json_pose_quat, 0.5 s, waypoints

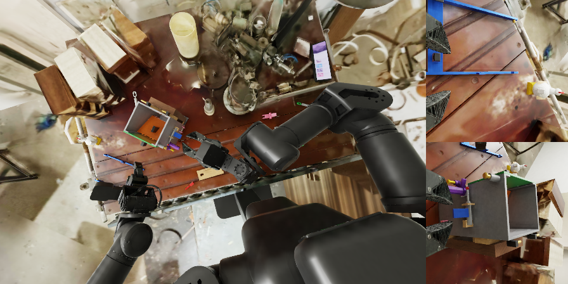R 321 233 186, 52 63 -58, 74 -67 -7, 26. L 255 532 66, 38 49 -78, 81 -59 2, 54. Camera 288 136 700, 1 1 -100, -25 -97 -1
{"right": {"position": [0.321, 0.233, 0.186], "rotation": [0.213, -0.819, -0.346, -0.405], "gripper": 0.026}, "left": {"position": [0.255, 0.532, 0.066], "rotation": [0.138, -0.841, -0.429, -0.299], "gripper": 0.054}}

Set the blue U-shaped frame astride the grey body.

{"right": {"position": [0.320, 0.233, 0.187], "rotation": [0.210, -0.818, -0.349, -0.406], "gripper": 0.027}, "left": {"position": [0.265, 0.543, 0.048], "rotation": [0.137, -0.841, -0.430, -0.299], "gripper": 0.031}}
